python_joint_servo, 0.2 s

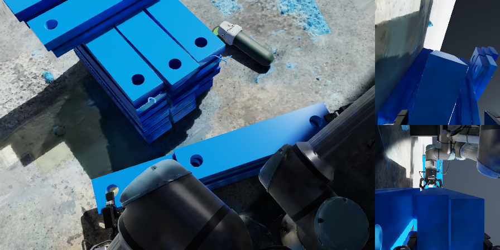R joints 2 -36 94 -57 -72 -90, 224 -592 184, 28 96 3, -1 -3 100, 69. L joints 12 -31 152 -120 35 -108, 413 75 141, 93 -38 -1, 12 27 95, 88. Camera 121 13 1100, 34 -24 -91, -57 -82 0
right.servo_j([0.028, -0.620, 1.640, -0.992, -1.261, -1.572])
right.gripper.move(0.069)
left.servo_j([0.216, -0.539, 2.650, -2.098, 0.606, -1.883])
left.gripper.move(0.088)

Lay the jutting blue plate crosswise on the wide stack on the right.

right.servo_j([0.020, -0.605, 1.606, -0.972, -1.268, -1.572])
right.gripper.move(0.028)
left.servo_j([0.216, -0.537, 2.649, -2.099, 0.605, -1.883])
